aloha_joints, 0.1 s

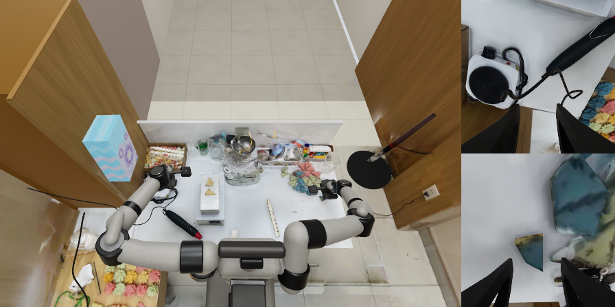R joints -48 64 -72 -68 -8 -8 -47, 388 -450 48, 3 0 -100, 100 5 3, 44. L joints -86 84 -85 -115 12 34 -67, 341 344 285, 0 0 -100, -97 -26 0, 33. Camera -111 47 1346, 50 2 -86, 1 -100 -1
[-1.504, 1.467, -1.485, -2.007, 0.205, 0.590, -1.172, 0.37, -0.842, 1.119, -1.251, -1.192, -0.132, -0.136, -0.821, 0.48]

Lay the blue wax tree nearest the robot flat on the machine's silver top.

[-1.504, 1.467, -1.485, -2.007, 0.205, 0.590, -1.172, 0.37, -0.849, 1.120, -1.260, -1.205, -0.122, -0.115, -0.839, 0.49]
